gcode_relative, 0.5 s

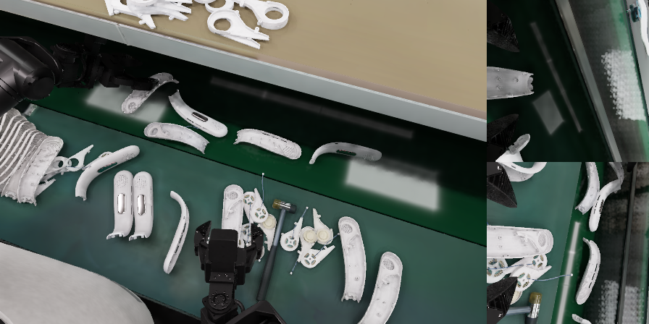R 277 -129 72, 74 21 -64, 27 -96 0, 92. L 622 258 73, 66 -38 -64, -50 -87 -1, 85. Camera 146 -204 759, 38 13 -91, 33 -95 0

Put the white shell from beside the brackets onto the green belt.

T1 G91 G1 X-0.4 Y-0.8 Z-6.0 A2.1 B2.7 C0.0 S66.6
T2 G91 G1 X0.0 Y0.0 Z0.0 A0.0 B0.0 C0.0 S85.3
